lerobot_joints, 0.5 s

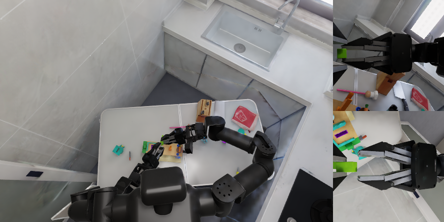R joints -64 -62 90 -111 -3 -33 22, 306 -21 295, -9 92 -37, 55 36 75, 16. L joints -1 48 -75 -160 -52 62 -7, 268 5 308, 78 -55 -32, -55 -34 -76, 32. Camera 76 -20 1373, 35 -2 -93, -8 -100 0
{"right_j1.pos": -64.1, "right_j2.pos": -61.6, "right_j3.pos": 90.5, "right_j4.pos": -111.0, "right_j5.pos": -3.2, "right_j6.pos": -33.3, "right_j7.pos": 22.1, "right_grip.pos": 15, "left_j1.pos": -0.8, "left_j2.pos": 47.5, "left_j3.pos": -74.6, "left_j4.pos": -159.9, "left_j5.pos": -51.8, "left_j6.pos": 62.2, "left_j7.pos": -6.9, "left_grip.pos": 30}

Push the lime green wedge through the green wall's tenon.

{"right_j1.pos": -64.1, "right_j2.pos": -61.6, "right_j3.pos": 90.5, "right_j4.pos": -111.0, "right_j5.pos": -3.2, "right_j6.pos": -33.3, "right_j7.pos": 22.1, "right_grip.pos": 0, "left_j1.pos": -2.6, "left_j2.pos": 44.8, "left_j3.pos": -73.6, "left_j4.pos": -157.8, "left_j5.pos": -50.7, "left_j6.pos": 63.1, "left_j7.pos": -8.5, "left_grip.pos": 28}
